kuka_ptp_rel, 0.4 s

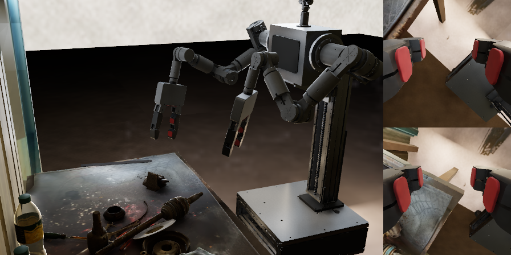R joints 153 -100 79 54 8 -102 -99, 682 -315 71, 24 12 -96, -86 -43 -27, 106. L joints -117 -113 156 -103 -13 122 -31, 436 37 108, 15 -18 -97, -76 -65 0, 106. Torso joints 579. Base. Camera 1182 1646 856, -30 -89 -34, -95 32 0

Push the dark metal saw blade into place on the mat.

SET_base({forward 19.8, left 3.9, turn_left 0.00})
